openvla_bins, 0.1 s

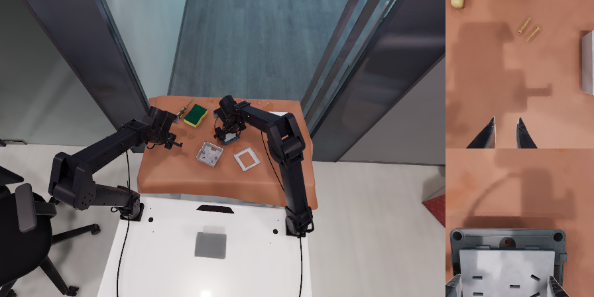R 27 -67 1096, -15 26 95, 85 -46 26, 62. L -217 -33 979, 15 8 99, 91 38 -17, 15. Camera 979, 1 -46 -89

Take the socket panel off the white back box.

128 127 128 130 128 128 226 128 128 128 128 128 128 43
